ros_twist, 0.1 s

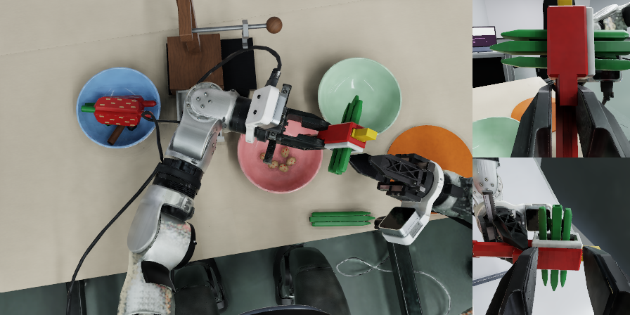R 244 -152 185, 34 82 45, -19 -41 89, 35. L 279 -112 170, -39 -91 10, -92 39 0, 15. Camera 146 27 816, 19 -2 -98, -12 -99 0

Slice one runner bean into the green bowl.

right_twist: {linear: {x: 0.145, y: -0.049, z: 0.014}, angular: {x: 0.13, y: 0.30, z: -0.73}}
right_gripper: {position: 0.042}
left_twist: {linear: {x: -0.018, y: -0.008, z: 0.002}, angular: {x: 0.00, y: 0.00, z: 0.00}}
left_gripper: {position: 0.000}
